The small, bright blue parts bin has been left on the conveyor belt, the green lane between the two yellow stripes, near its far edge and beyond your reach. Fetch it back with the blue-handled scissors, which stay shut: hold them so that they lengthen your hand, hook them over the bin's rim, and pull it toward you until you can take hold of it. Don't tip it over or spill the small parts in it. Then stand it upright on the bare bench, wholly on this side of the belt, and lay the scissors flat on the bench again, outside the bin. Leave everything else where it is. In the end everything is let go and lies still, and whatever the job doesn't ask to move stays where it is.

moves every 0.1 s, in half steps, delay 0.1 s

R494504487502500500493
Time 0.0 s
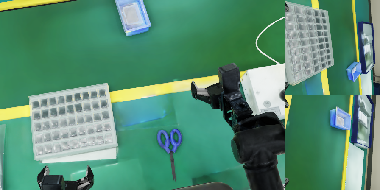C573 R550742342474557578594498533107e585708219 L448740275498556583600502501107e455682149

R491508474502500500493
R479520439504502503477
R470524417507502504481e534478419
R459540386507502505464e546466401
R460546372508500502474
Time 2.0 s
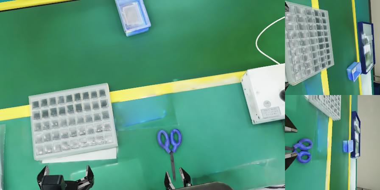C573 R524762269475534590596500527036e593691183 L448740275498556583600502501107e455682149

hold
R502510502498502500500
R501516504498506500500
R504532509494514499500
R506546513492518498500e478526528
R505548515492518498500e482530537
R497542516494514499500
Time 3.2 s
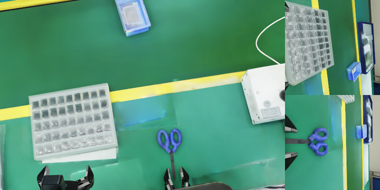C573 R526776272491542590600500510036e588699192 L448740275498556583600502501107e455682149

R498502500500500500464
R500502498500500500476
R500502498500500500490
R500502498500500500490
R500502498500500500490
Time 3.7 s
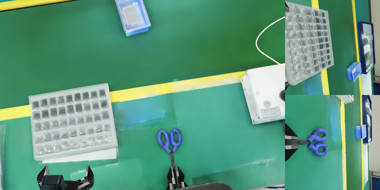C573 R526776272491542590600500510010e588699192 L448740275498556583600502501107e455682149

hold
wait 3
R499492504
R498482508502498498490
R496458530503492494490
R492436551506488491490e550498524
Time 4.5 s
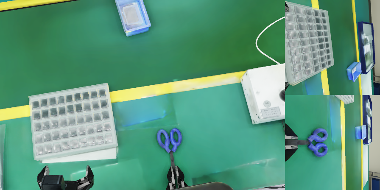C573 R526774274490543590599497512010e590699194 L448740275498556583600502501107e455682149

R483420584507484483490e550504545
R477418608505478474490
R473412627506476469490
R476416634507476465490
R473418639507474463490
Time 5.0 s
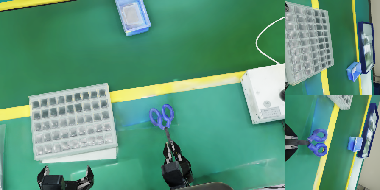C573 R522761293485547587592474529010e597701205 L448740275498556583600502501107e455682149

R472418643507472463490
R469420645510468461490
R467422646510466459490
R467426646511464455490
R469426649513462456490
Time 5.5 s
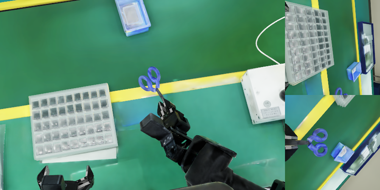C573 R515748328480555581560441554010e593702241 L448740275498556583600502501107e455682149

R471432649513460454490
R472434651514460452490
R472440651514458452490
R472442651516456452490
R477448650516454450490
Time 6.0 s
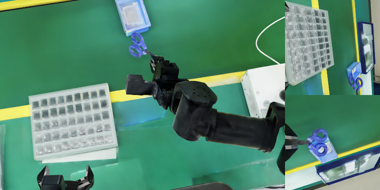C573 R509740357474560576513425564010e588686277 L448740275498556583600502501107e455682149

R475454648514454450490
R475462636513458456490e437422559
R478468624514460460490e425442540
R483484584508472471490
R489488555506482481490
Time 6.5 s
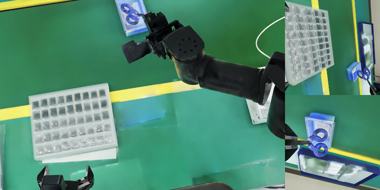C573 R504734389471565571461425553010e576667294 L448740275498556583600502501107e455682149

R488492522504490493490
R493494507
R492496498
R493498496
R493498496
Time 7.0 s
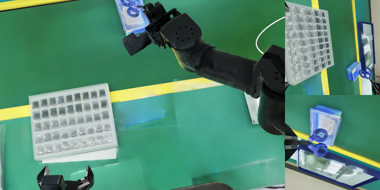C573 R503733394471565570454426550010e570664295 L448740275498556583600502501107e455682149

R493498496
R493498496
R496498499
hold
hold
hold
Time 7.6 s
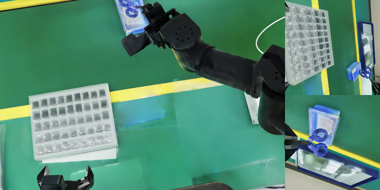C573 R503733394471565570454426549010e569664295 L448740275498556583600502501107e455682149

hold
R500508500
R502516500498502498490
R503538496494502497490
R501554494493502496490
R505554493491502496490
R506548489489502496490
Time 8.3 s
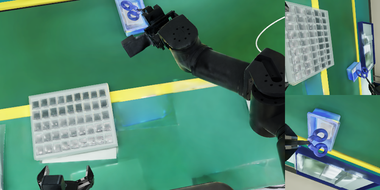C573 R503740394473567569453428552010e566666294 L448740275498556583600502501107e455682149

R511530484485500495490
R512516478481500494490
R517498475479498494490
R520492469477496493490
R524490462479494494490
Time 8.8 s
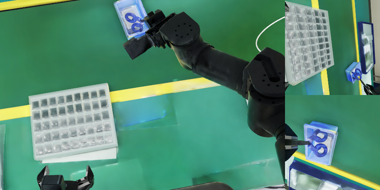C573 R507744388476580555448442563010e567665295 L448740275498556583600502501107e455682149

R525492456483496495490
R527496446489496496490
R528498440492496498490
R529502436
R529502434
